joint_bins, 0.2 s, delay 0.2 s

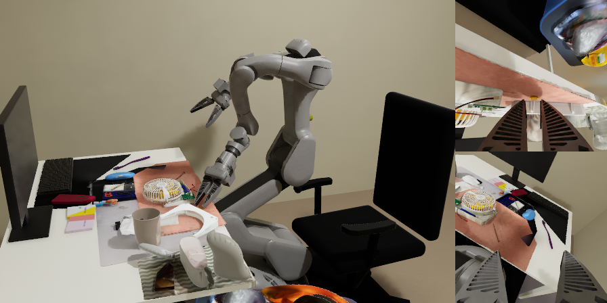R joints -138 -61 66 -168 113 -63 -55, 369 -263 227, 78 2 -63, 31 -88 36, 119. L joints -19 -18 155 -115 -61 79 0, 515 224 25, 67 47 -57, -57 82 0, 27. Camera 962 1748 820, -32 -88 -34, -94 34 0

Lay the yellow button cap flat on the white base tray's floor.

128 128 128 128 128 128 128 252 128 128 128 128 128 128 128 59
